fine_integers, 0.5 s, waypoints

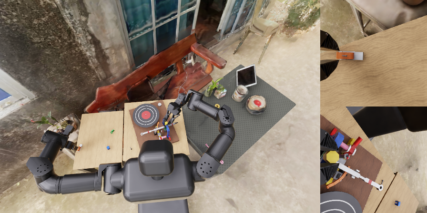R 380 -89 188, -50 52 -69, 72 70 0, 20. L 283 629 75, 3 -1 -100, -34 -94 0, 16. Camera -93 -20 1300, 49 -3 -87, -9 -100 -2
38037,-8890,18828,-9209,-21807,-3931,1983,28305,62854,7532,30859,-5410,447,1572

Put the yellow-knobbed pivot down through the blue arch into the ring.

37999,-8886,18710,-9158,-21839,-3979,3380,28343,62854,7540,30856,-5407,457,1482
